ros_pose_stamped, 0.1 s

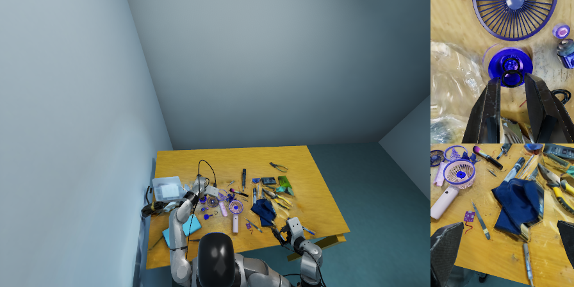R 161 -290 166, 75 29 -60, 33 -94 -4, 82. L 360 72 42, -1 1 -100, -99 17 1, 18. Camera -51 8 990, 65 -2 -76, -4 -100 -1
right_pose: {position: {x: 0.1605, y: -0.2895, z: 0.1660}, orientation: {x: -0.883, y: -0.143, z: -0.437, w: 0.091}}
right_gripper: {position: 0.0822}
left_pose: {position: {x: 0.3605, y: 0.0716, z: 0.0425}, orientation: {x: -0.644, y: 0.765, z: 0.005, w: 0.000}}
left_gripper: {position: 0.0179}

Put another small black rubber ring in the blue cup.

left_pose: {position: {x: 0.3606, y: 0.0716, z: 0.0355}, orientation: {x: -0.643, y: 0.766, z: 0.004, w: 0.001}}
left_gripper: {position: 0.0114}
